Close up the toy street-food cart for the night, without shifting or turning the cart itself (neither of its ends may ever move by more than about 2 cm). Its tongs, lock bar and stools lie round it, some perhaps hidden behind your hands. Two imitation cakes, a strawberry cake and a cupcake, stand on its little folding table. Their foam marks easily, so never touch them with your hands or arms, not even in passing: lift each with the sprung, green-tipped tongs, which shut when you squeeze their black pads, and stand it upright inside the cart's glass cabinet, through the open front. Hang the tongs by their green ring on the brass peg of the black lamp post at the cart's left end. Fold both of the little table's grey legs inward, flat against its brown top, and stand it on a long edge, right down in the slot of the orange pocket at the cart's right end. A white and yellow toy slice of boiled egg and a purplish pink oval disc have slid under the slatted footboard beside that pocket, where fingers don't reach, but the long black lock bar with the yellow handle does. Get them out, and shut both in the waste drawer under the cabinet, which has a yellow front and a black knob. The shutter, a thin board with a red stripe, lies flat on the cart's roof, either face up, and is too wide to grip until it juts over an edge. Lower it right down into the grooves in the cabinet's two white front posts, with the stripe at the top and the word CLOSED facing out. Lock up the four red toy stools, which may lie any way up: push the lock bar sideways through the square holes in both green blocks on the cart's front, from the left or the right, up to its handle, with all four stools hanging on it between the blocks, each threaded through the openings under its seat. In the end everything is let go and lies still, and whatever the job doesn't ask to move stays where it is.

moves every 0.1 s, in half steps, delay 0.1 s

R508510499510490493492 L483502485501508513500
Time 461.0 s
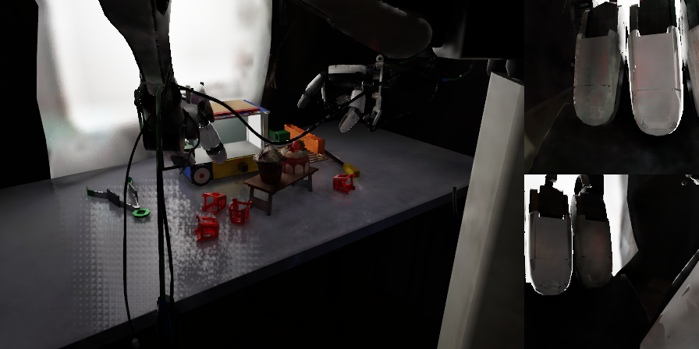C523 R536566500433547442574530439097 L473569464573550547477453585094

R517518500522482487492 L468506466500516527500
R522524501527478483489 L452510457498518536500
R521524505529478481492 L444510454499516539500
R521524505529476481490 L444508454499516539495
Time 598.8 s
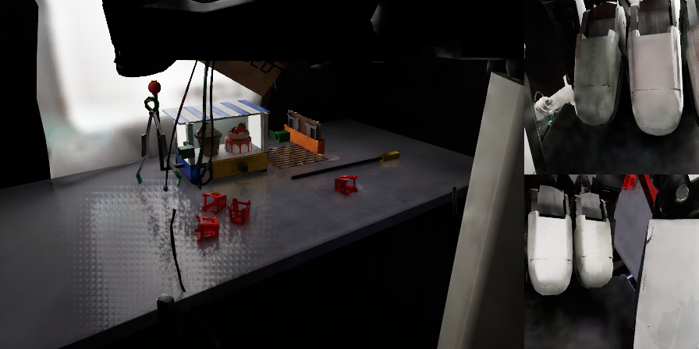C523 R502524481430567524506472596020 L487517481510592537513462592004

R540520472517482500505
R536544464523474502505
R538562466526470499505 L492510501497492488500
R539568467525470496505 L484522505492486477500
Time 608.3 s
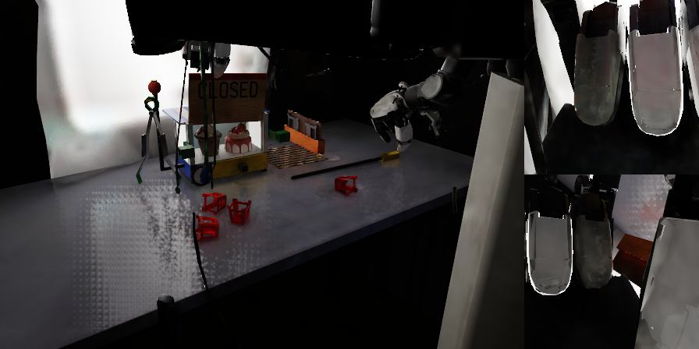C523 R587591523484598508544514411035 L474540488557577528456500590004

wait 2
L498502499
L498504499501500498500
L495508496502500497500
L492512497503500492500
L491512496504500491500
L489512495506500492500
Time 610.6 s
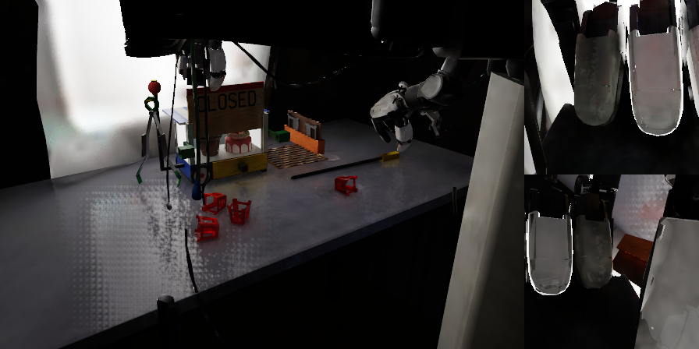C523 R587591523484598508544514411035 L473547488561573531455500590004

L500516500
L500514500
L500516500
L500516500
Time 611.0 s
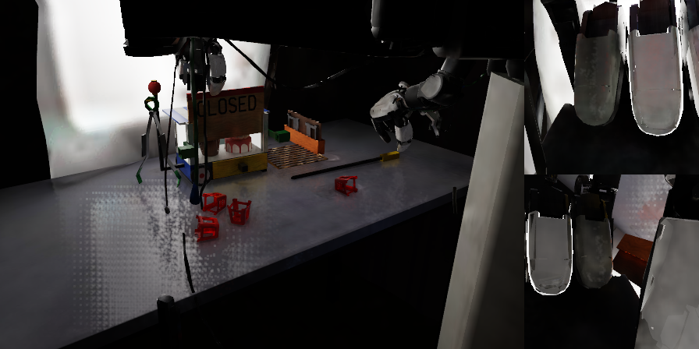C523 R587591523484598508544514411035 L473550488561573531456500590004

L500516500
L500516500
L500516500
L500516500
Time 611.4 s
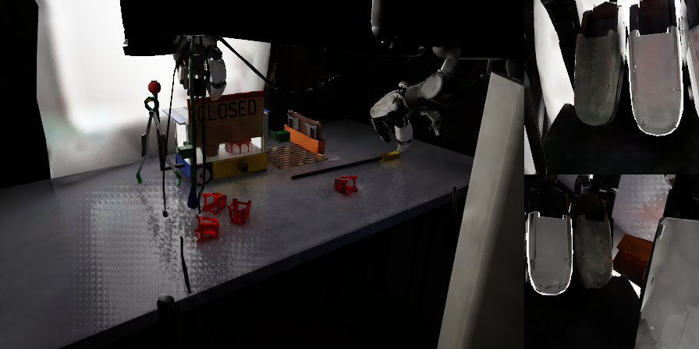C523 R587591523484598508544514411035 L473552488561573531456500590004

L500516500
L500516500
L500516500
L500516500
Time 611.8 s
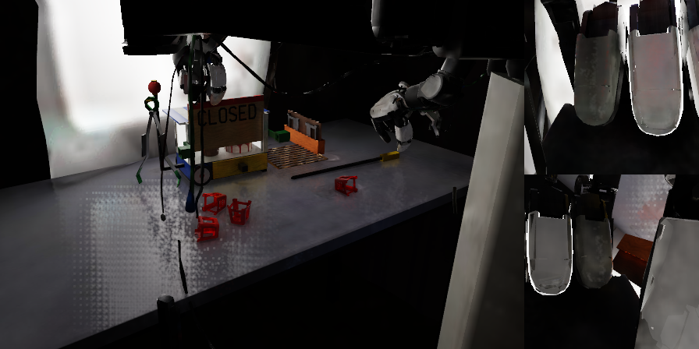C523 R587591523484598508544514411035 L473555488562573531456499590004

L500518500
L500516500
L500516500
L500518500
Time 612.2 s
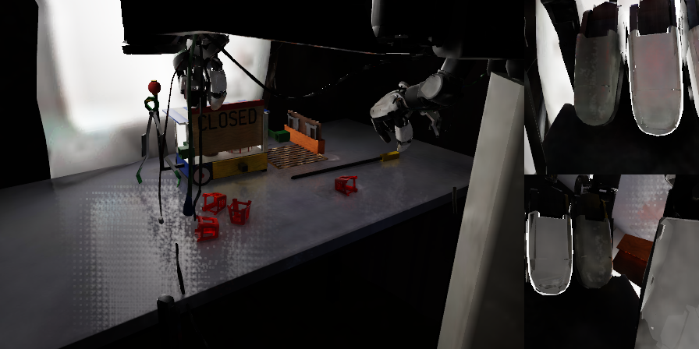C523 R587591523484598508544514411035 L473557488561573531456499590004

L500518500
L500518500
L500518500
L500516500
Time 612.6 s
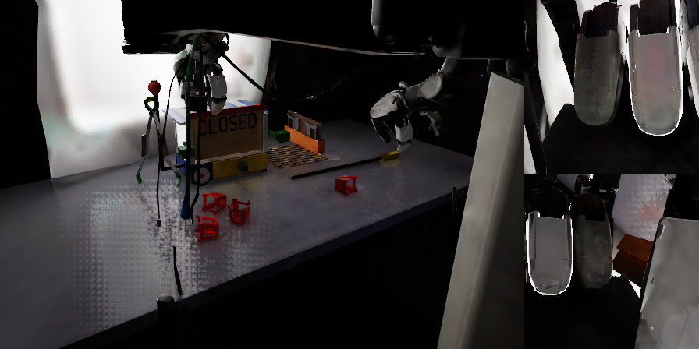C523 R587591523484598508544514411035 L473560488561573531456499590003

L500510500
L500504500
hold
hold
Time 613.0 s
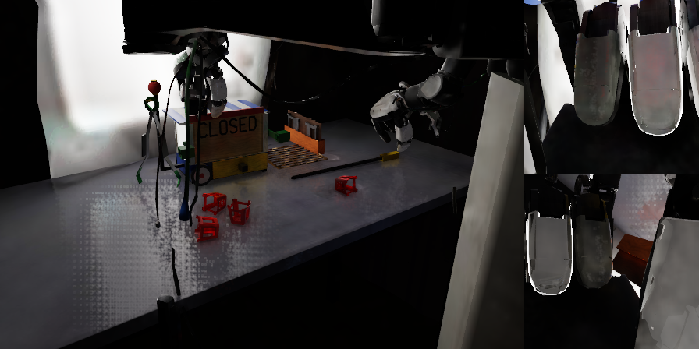C523 R587591523484598508544514411035 L473561487562573531456500590003

R500512500 L500502500498498499525
R501524498 L500502500498498499525
R500532497 L501478498499498502518
R499536494 L508450496500502500512
R498534496 L521448485496502509511
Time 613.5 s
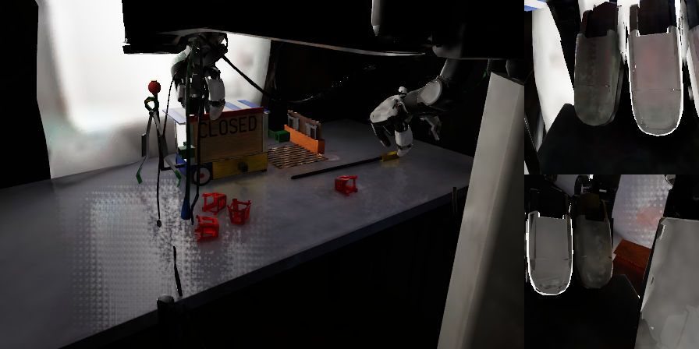C523 R588595523485599507544514411035 L471561486560575529454501589016

R500536497 L527460473489500519509
R498524496500500500463 L538480458482502529511
R498512499500500500463 L546488454480502530509
R506500502498500499476 L550492452478504531511
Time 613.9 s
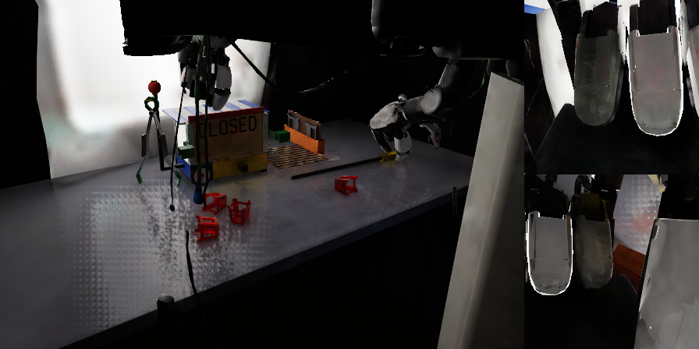C523 R588598523484598509543515411021 L474555480547586522453503588023

R513486502498500499490 L553496452478504531509
R518476503498500499490 L549504457479504532511
R518470509501500498490 L545512459478506531509
R513476509 L538524461476504529510
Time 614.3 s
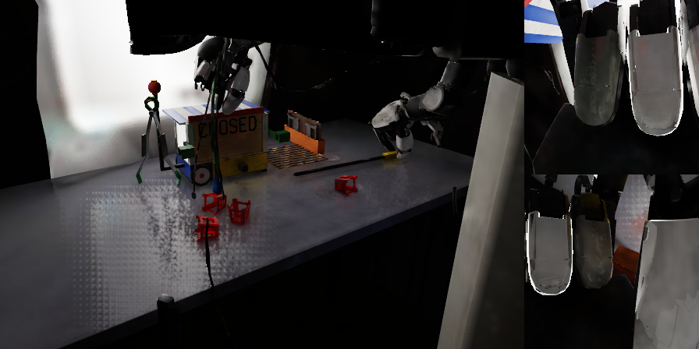C523 R589597523485599507544513411014 L479555470526596508452505588029

R506488505 L533532465476502529509
L526538472473500530509
L525544476472498529508
L523550482472496529509
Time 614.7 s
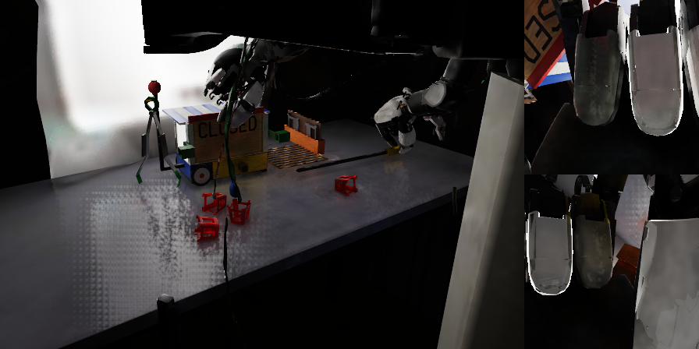C523 R591595524485599508544514411014 L482560463505600492449509585035

L517554483473494530508
L515562486473496527509
L512568487473496527508
L509570487472494529509
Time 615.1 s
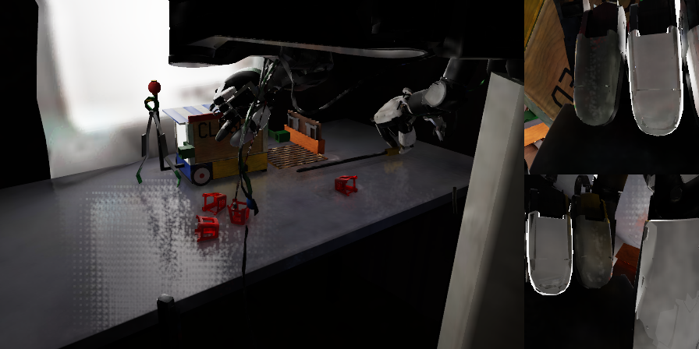C523 R591595524485599507544513411014 L481569460485596475442512581039

L508570486472494529508
L511568488474494525509
L513560489479496522507
L513548492483496517506
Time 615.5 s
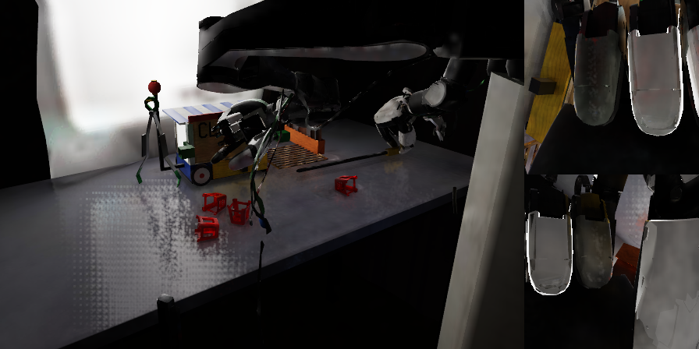C523 R591595524485599508544513411014 L480580457468585458435513575044

L512530497488498509505
L508524499492498507507
L506522499492500507507
L505522496491498508506
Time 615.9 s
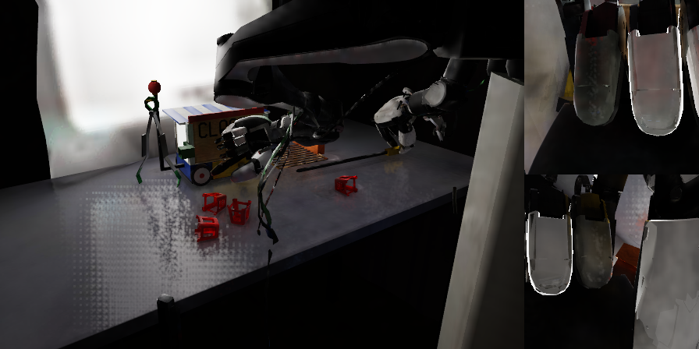C523 R591595524485599508544513411014 L480585456463579451433513573046

L506522495492498507505
L507520498492500507505
L507518498492500507505
L505520496494498505500
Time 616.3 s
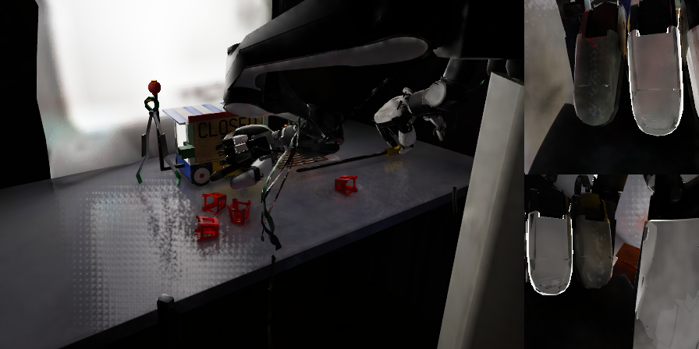C523 R591595524485599508544513411014 L480589455459574446431513571048

L507516498
L507508500
L506504502
L503502502
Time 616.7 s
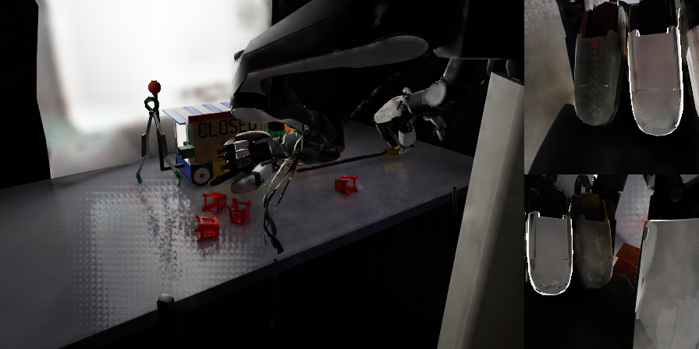C523 R591595524485599508544513411014 L480591454458571444430513570048

L503502502
L503502502
hold
hold
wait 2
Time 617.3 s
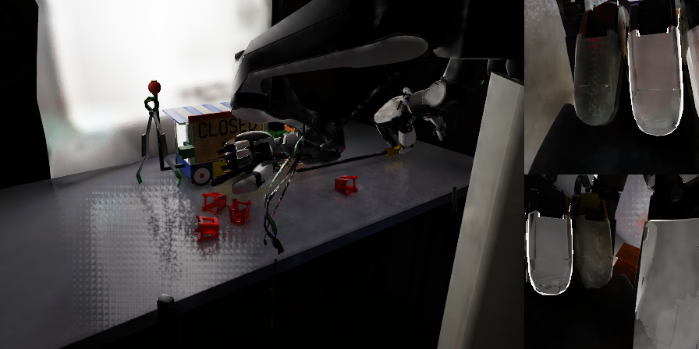C523 R591595524485599508544513411014 L480591454458572444430513570048

hold
R497474515499498502490 L496508495
R493448527 L490516490
R493432537 L486520485
R496448529 L488514486
R498460523 L488510489
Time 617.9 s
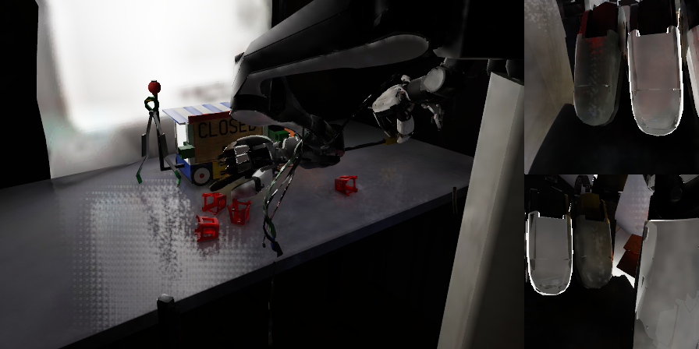C523 R590587528485599507545514412014 L480594453458572445431514571048

R497466518 L490510490
R495468514498498503490 L492510491
R497470515 L492510491
R499474514 L493508492
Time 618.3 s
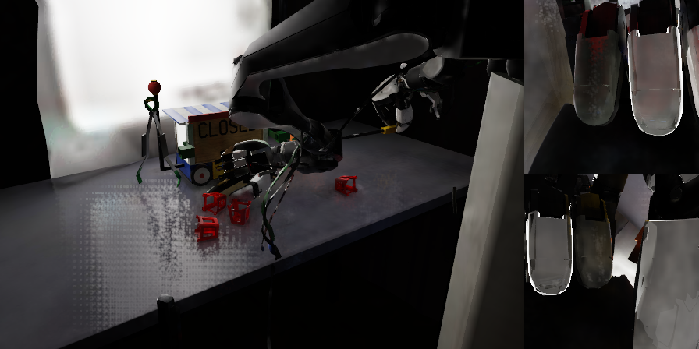C523 R589581531484598506545513412014 L479596452458572445431514571048

R497480510 L492506494
R498484509 L492504494
R498484509 L494504495
R498484509 L494504495
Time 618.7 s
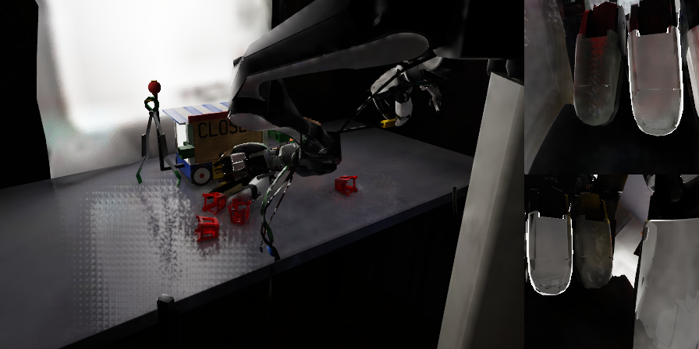C523 R588578532484598507546513412014 L478597451458572445431514571048

R497486508 L495504494
R498490506 L496502495499500502460
R499496504 L495502496499500502460
L497500498499500502461
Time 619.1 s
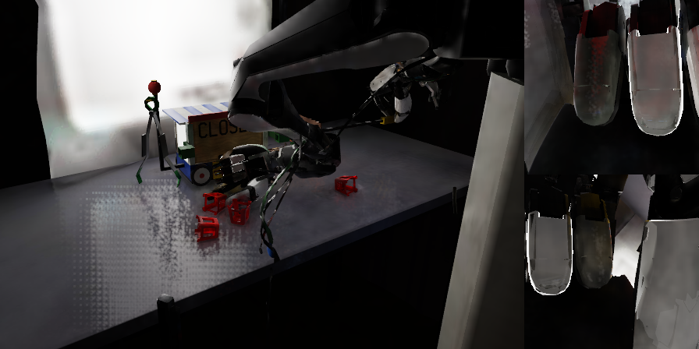C523 R588576533484598506546513412014 L478597451458572444430514571036

L497500498500500500475
L498500499500500500475
L498500499500500500475
hold
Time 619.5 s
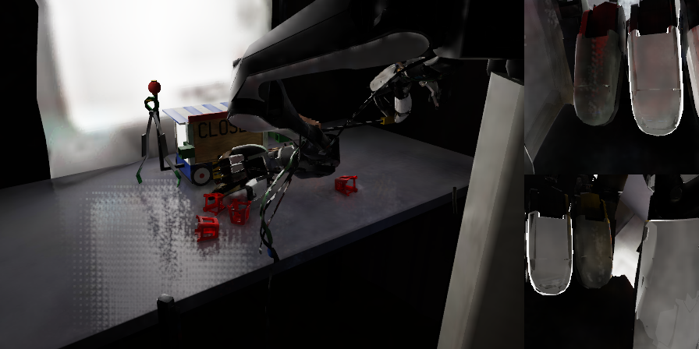C523 R588576533484599506546513412014 L477597450458571444430514570030

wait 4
L508478513
L517458527
L518454530511504495490
L513460527520508490490
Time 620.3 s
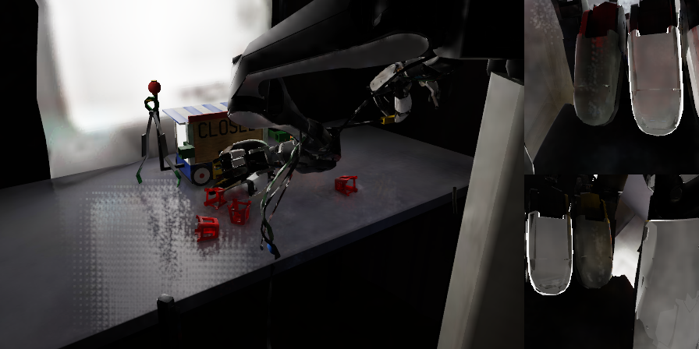C523 R588576533484598506546513412014 L478593452458571444431514571030

L506472512525514483490
L496478505527516480490
L492480501528516478490
L490480500530516480490
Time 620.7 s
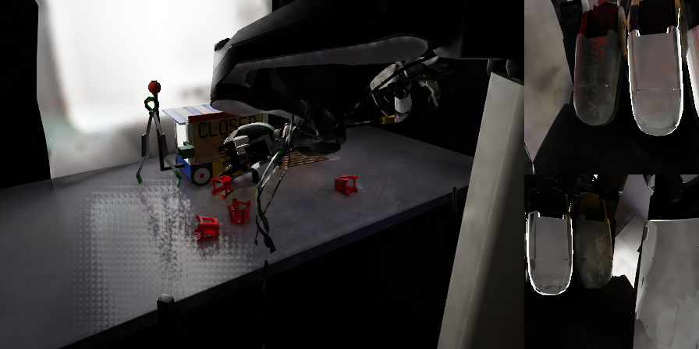C523 R588576533484598506546513412014 L481590456463584462439509579030

L488478499529516481490
L488480496529516481490
L486480495527516480490
L488480493527516480490
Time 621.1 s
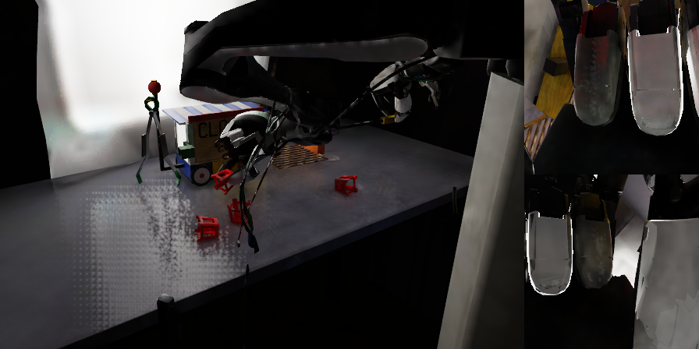C523 R588576533484598506546513412014 L481587457473595485449499586030

L486482492527516480490
L484482491527516483490
L483484490527516483490
L484486488526516482490
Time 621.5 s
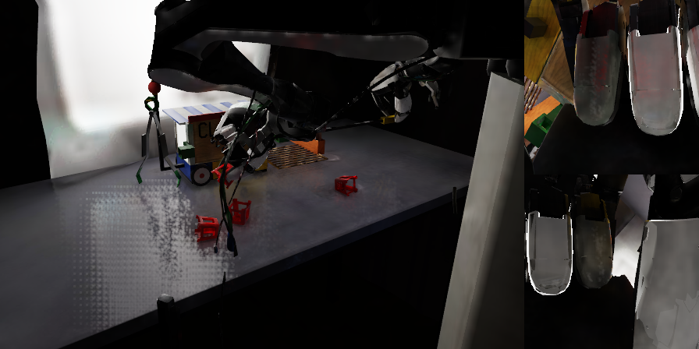C523 R588576533484598506546513412014 L481584459487599509459486590030

L482486487525516483490
L482484487525514483490
L482486487525514483490
L481488489525514483490
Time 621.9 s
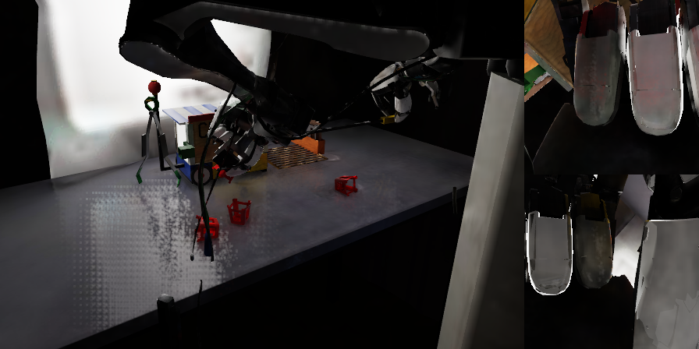C523 R588576533484598506546513412014 L481582459504595530467473590030

L479490487523514485490
L478492489523514485490
L478492489523514485490
L477494491525514486490
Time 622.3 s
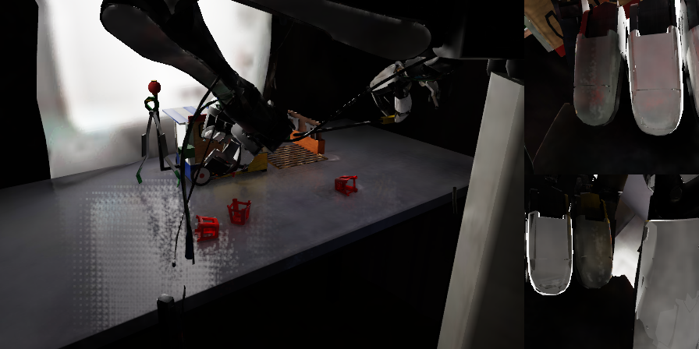C523 R588576533484598506546513412014 L482579460523585547472459587030

L475496494525512486490
L474498495525512486490
L477498498525512486490
L478498499528512486490
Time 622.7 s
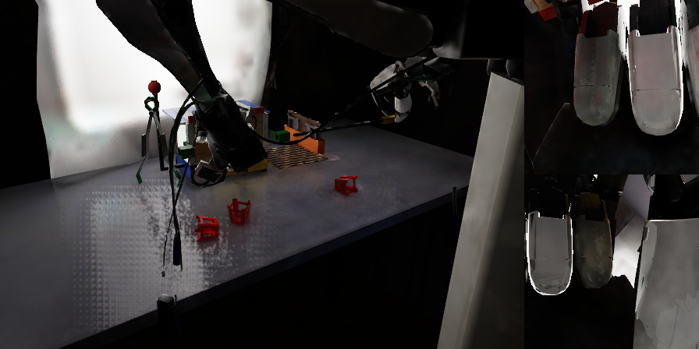C523 R588576533484598506546513412014 L481577460540570559475446581030

L478498509522508491490
L480500517514506495490
L483500530505504496490
L482502534
